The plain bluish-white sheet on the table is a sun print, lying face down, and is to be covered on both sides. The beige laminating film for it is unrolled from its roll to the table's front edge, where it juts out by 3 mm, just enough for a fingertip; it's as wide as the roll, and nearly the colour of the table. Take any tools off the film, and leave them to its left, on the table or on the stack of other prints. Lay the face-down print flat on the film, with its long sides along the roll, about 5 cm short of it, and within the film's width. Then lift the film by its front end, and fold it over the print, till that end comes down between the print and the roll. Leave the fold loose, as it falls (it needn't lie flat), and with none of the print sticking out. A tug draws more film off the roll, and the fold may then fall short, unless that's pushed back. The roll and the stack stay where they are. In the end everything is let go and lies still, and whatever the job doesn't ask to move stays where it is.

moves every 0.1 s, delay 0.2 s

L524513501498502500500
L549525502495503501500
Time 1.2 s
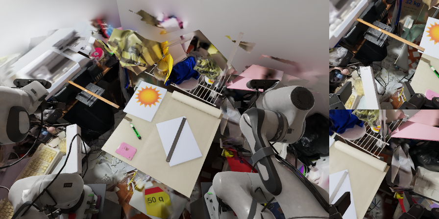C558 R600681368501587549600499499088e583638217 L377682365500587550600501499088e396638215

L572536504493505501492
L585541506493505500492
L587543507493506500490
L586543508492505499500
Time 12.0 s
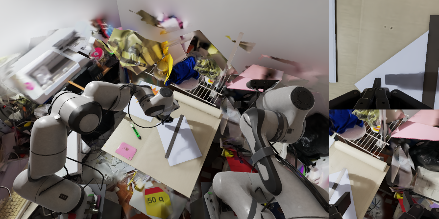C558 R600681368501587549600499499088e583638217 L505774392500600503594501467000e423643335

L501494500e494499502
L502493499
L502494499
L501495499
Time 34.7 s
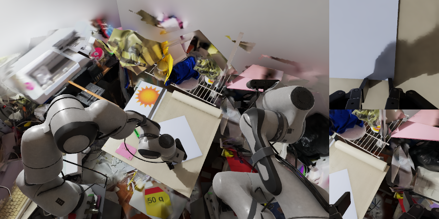C558 R600681368501587549600499499088e583638217 L513779327508600501537498407037e428630317

L524513504500492502500
L523513505499492502500
L523513505499492503500
L523514505499491503500
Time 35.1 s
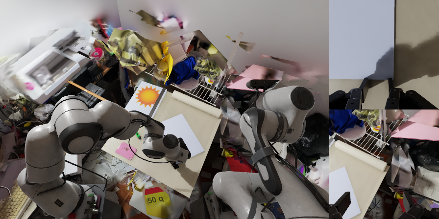C558 R600681368501587549600499499088e583638217 L519779328509600503544498410037e431632317

L524513505499491503500
L524515504499491502500
L524515504498491502500
L523517504498491502500
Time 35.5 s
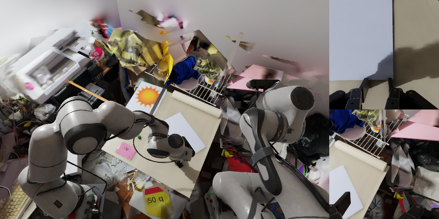C558 R600681368501587549600499499088e583638217 L524779329509600504550499414037e434634318

L523517505498490503500
L522517505498490503500
L523517505499491503500
L523517506499491503500
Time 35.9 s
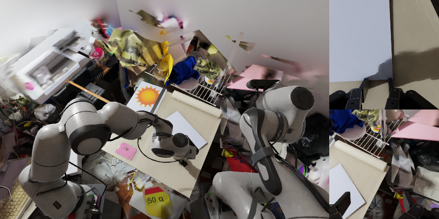C558 R600681368501587549600499499088e583638217 L529779331509600504557498418037e437636318

L522516506498491502500
L522516506498491502500
L517516505498493502500
L516517505499493503500
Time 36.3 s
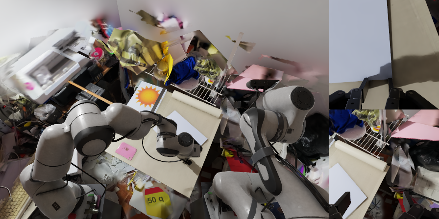C558 R600681368501587549600499499088e583638217 L535779332508600505563498423037e439639318

L515517504499494503500
L515516504499494503500
L512516503498495503500
L511516503498495503500
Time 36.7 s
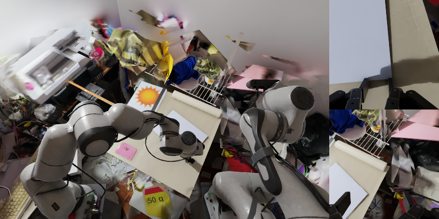C558 R600681368501587549600499499088e583638217 L538779334508600505568498426037e441641318

L511516504498495502500
L512515504499495502500
L512515504499495503500
L509515502499496503500
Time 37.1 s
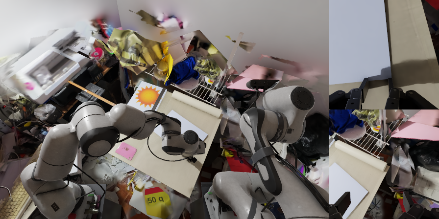C558 R600681368501587549600499499088e583638217 L540779335508600505570498429037e442642319

L508515501499497503500
L506515500499498503500
L504515500499498503500
L500500500500500500500
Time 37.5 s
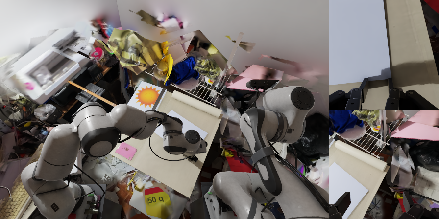C558 R600681368501587549600499499088e583638217 L542779336508600505572498431037e443643319

hold
hold
hold
hold
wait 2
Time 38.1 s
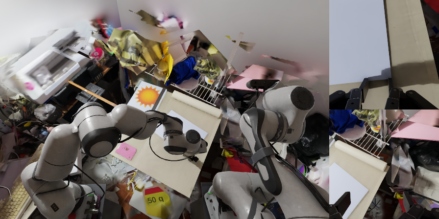C558 R600681368501587549600499499088e583638217 L542779336508600505572498431037e443643319

hold
hold
hold
hold
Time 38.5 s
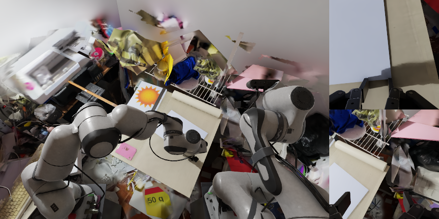C558 R600681368501587549600499499088e583638217 L542779336508600505572498431037e444643318

hold
L498495499
L497489498
L488488503500499501500
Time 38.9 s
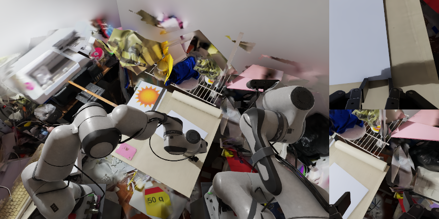C558 R600681368501587549600499499088e583638217 L542779336508600505572498431037e444643318

L480487508499497501500
L470490514499496502509
L463493519499495503509
L460495521498495503511
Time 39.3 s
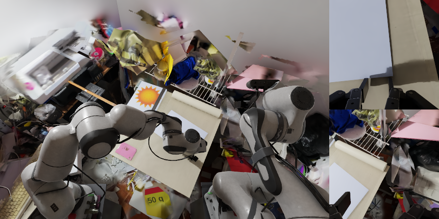C558 R600681368501587549600499499088e583638217 L540777336508600505573498432038e442641317

L461496519498495503500
L470496513498496502500
L475496510499497502505
L480496506499497501505
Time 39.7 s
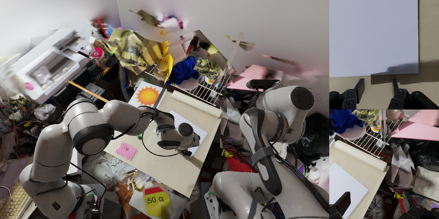C558 R600681368501587549600499499088e583638217 L530776343504600504576499436051e437638319

L483496505
L485497505499498501500
L488497504
L491500504
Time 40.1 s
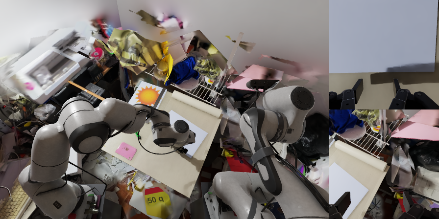C558 R600681368501587549600499499088e583638217 L525776346503600504578500438055e435636319

L493503503
L495505503
L497506502
L499507502
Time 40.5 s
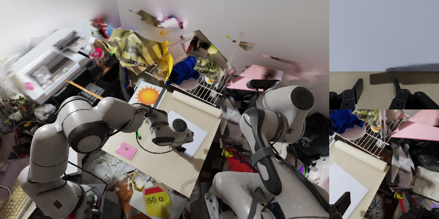C558 R600681368501587549600499499088e583638217 L522776347502600504579501439055e434635319

L500506501
L501505500
L502505500
L503504500
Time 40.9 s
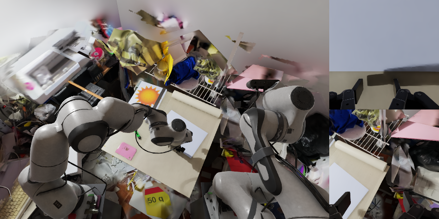C558 R600681368501587549600499499088e583638217 L521777348502600504579501439055e434635320

L503504500
L503504500
L503504501
L503503501
L503502502
L503501502
L503500502
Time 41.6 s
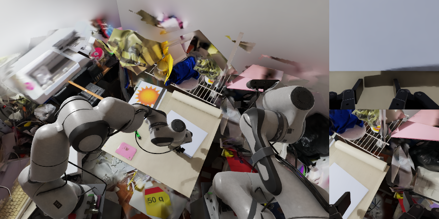C558 R600681368501587549600499499088e583638217 L521778347502600503579500439055e434636320

L502499501
hold
hold
hold
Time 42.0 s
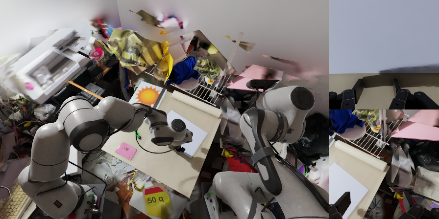C558 R600681368501587549600499499088e583638217 L522778348503600503579500438055e434637321

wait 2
L499502501
L499504501
L500504502
L500504502
L501504503
L501504504
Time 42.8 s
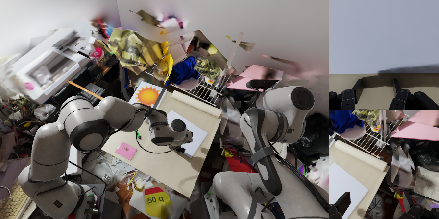C558 R600681368501587549600499499088e583638217 L522779347503600503578500438055e434637321

L501503504
L501502505
L503502506500497501500
L505502508501496501500
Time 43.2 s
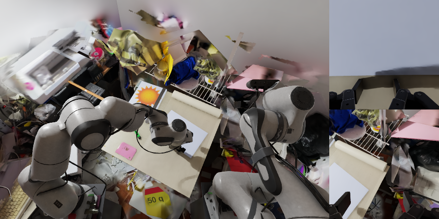C558 R600681368501587549600499499088e583638217 L522780348503600502578499438055e435638322

L506502508501496501500
L506504508501496501500
L506505508501496502500
L507505508501496502500
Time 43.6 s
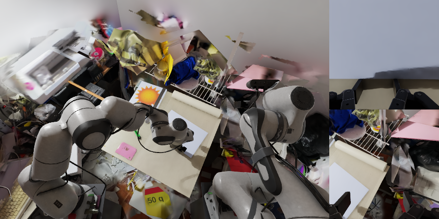C558 R600681368501587549600499499088e583638217 L524780349504600503580499440055e435639323

L508506508500496502500
L508506508500496502500
L508504507500495502500
L508505507500495502500
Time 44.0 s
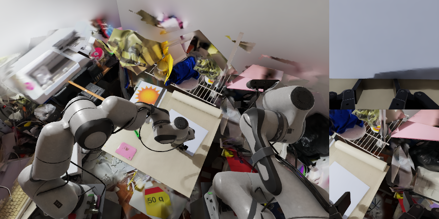C558 R600681368501587549600499499088e583638217 L526780351504600503582499442055e436640323

L509505506500495502500
L509506506500496502500
L509506506500496502500
L509507506500495501500
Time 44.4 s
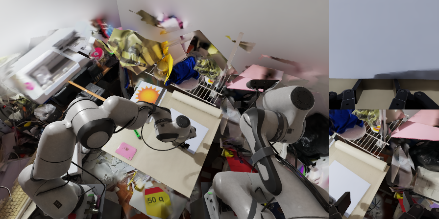C558 R600681368501587549600499499088e583638217 L529780353503600503584499445055e437642324

L509505506500495501500
L509502506500495501500
L509503506500495502500
L508501505499495502500
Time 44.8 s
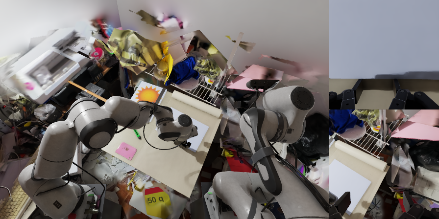C558 R600681368501587549600499499088e583638217 L531780355503600504585499448055e438644325

L508502504499495502500
L507503503499496502500
L507505503499496502500
L506506502499496502500
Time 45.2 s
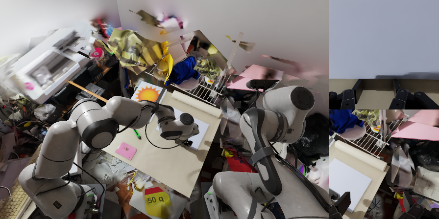C558 R600681368501587549600499499088e583638217 L533780358503600504587499451055e439645325

L505507501499497501500
L503508500
L502508498
L501506498
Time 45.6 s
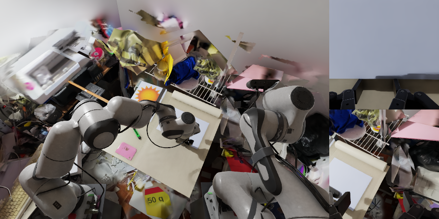C558 R600681368501587549600499499088e583638217 L534780359503600504588499452055e440647326

L500500500500500500500
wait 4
Le500500500
Le500500500
hold
hold
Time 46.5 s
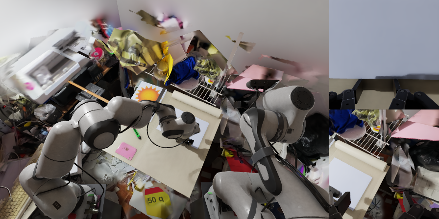C558 R600681368501587549600499499088e583638217 L534780359503600504588499453055e440646325

L499496498
L498492496
L497471494
L496450492
L486433491
L473425490501500501500
R481516489498495497500 L447429492503497501500
R461533477497489494500 L425437494505495502500
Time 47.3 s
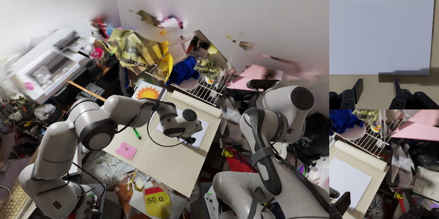C558 R600681368501587549600499499088e583638217 L536770359505600504588498453055e437641323

R443548466496484491500 L407446494506494502506
R433556459496481490500 L398450494507493501506
R432558455497481491500 L395453493508493500508
R433556455494482491500 L393454493509493500500
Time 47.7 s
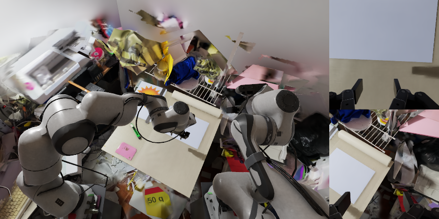C558 R590689364502589545599493509088e585641215 L522752360505600508590499457059e425626313

R454539467496488494500 L419466491508495501500
R474523480498494497500e512520490 L445479490506497501500
R490510490e501513493 L470491489504499501500
R498504494 L485499491
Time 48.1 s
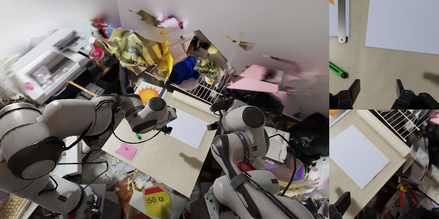C558 R572703354503592540595485527088e593650209 L498740361505599514593500463065e412614295

R501502496 L491503493
R502502496 L493503495
R502502497 L494502497
R502502498 L496499498
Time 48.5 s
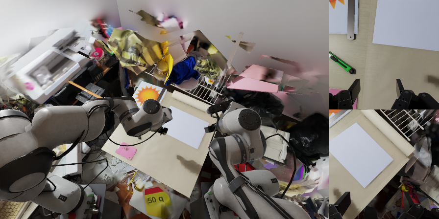C558 R570705352502592540595485528088e594652208 L493738359505599516593502463065e409612289

R502501499 L498497500
L499497500
hold
hold
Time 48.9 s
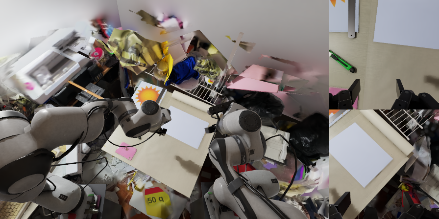C558 R571705352503592540595485527088e593653207 L492739359505599516593502463065e408612288

hold
hold
hold
hold
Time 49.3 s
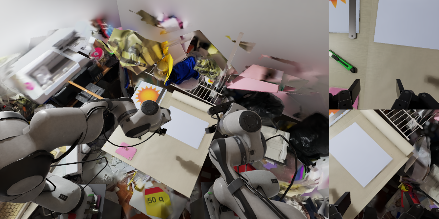C558 R571705352503592540595485528088e593654207 L492738359505598517593502463065e408612287

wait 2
R474504509501496499493 L475489501502497500500
R450509518502492497493 L449476502504495499500
R427516522502489496490 L425464504507493499505
R414524522500488495495 L410454504510492499505
R408531514495487494495 L405449502511492499507
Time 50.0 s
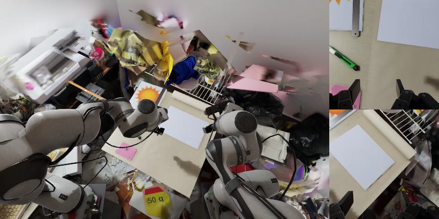C558 R565706354503590543593483531081e593650209 L486737359505599516594501466065e406611282

R404535508492487493500 L404449498511492499500
R405539498490486492500 L406450494510493499505
R406543490490486493500 L409452492509493499500
R410548478491485493500 L412454490508493498505
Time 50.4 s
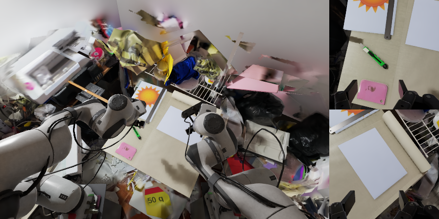C558 R544714357505590543586475544076e592633222 L460724364504597525597502474073e395612259

R415552468491485494500 L413455491508493498500
R423553459493485494500 L412456493508493499505e480547425
R430553454494485494500 L410456495508493500500e491548432
R439554447495485494500 L409457496508492501505
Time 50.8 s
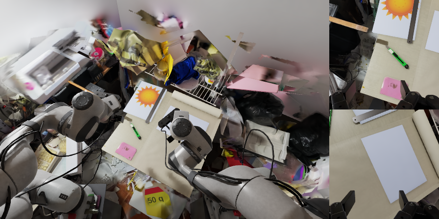C558 R522728351507593536576471559076e583620239 L435710364505594533598501482078e385620237

R446556443495485495500 L409457497508492501500
R456555442495485495500 L410458497508492500500
R464554442494486494500 L411459498507493500500
R470554440494487494500 L411459498507493500505
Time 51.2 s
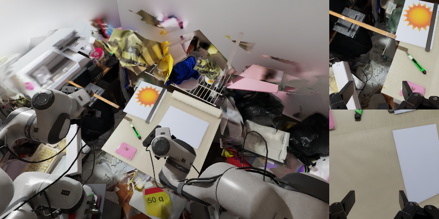C558 R508744336510594533562468571076e576615251 L409697365504591541599501490083e385632221

R473553437493487494500 L412459499506492500505
R472552440493490497500 L437470499503494501500
R470550444493493500500 L462482498500497501500
R470544457494496503500e454515503 L483493498498499502500
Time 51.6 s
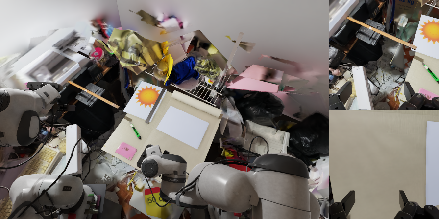C558 R504760320517593533547464581076e566614261 L384685366502586550600499497088e388639213

R472542467496498504500e452521484 L492498499497499502500
R478542476498499503500e452526474 L493499499497499502500
R484542487e452528470 L493499499497499502500
R488531498503497501500 L495498500497499501500
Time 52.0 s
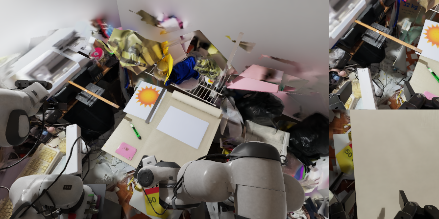C558 R500771308516595526544470584076e557616267 L378683366501586552600500498088e390640213

R487517503504497501500 L497498501
R484506502503498502500 L499499502
R481500498502498503500 L502500503
R480497497501498504500 L503501502
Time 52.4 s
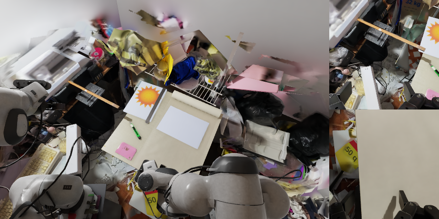C558 R501781307518595526543468584076e547621261 L376682365499587550600502499088e389640213

R481497496500498504500 L503500501
R485498497500499503500
R490499498
R496500499
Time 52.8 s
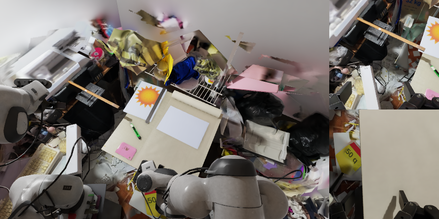C558 R498781307516595527543469585076e546622260 L377682366500587549600501499088e388638214

hold
hold
hold
hold
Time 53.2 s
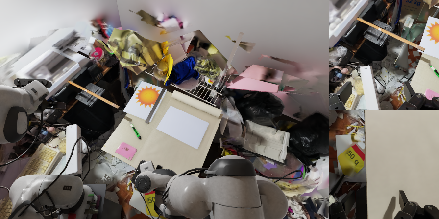C558 R496780307515595527543469585076e546622260 L377682366500587549600501499088e388638214

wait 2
R503500504
R505500508
R507501511
R509501512
R510501511
R510500510
